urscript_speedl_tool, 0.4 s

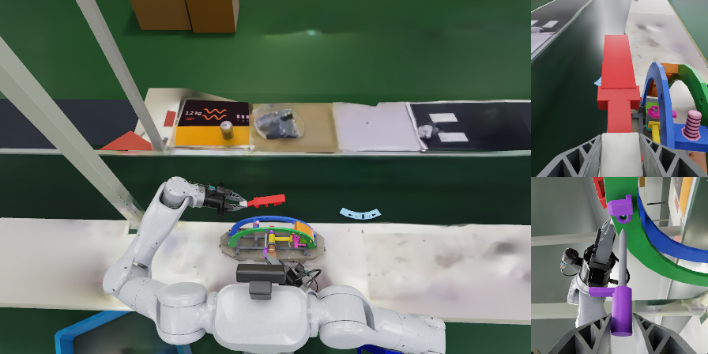R -22 1074 348, -67 -9 74, -12 99 1, 13. L -109 1047 538, 90 44 6, 8 -3 -100, 26. Camera 1317, -2 85 53, 100 2 0

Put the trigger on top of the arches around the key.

speedl(in_tool([0.000, 0.001, 0.001, 0.00, 0.00, 0.00]), a=5) # right
rq_move(255) # right
speedl(in_tool([0.044, 0.036, 0.016, -0.07, -0.14, 0.04]), a=5) # left
rq_move(254) # left
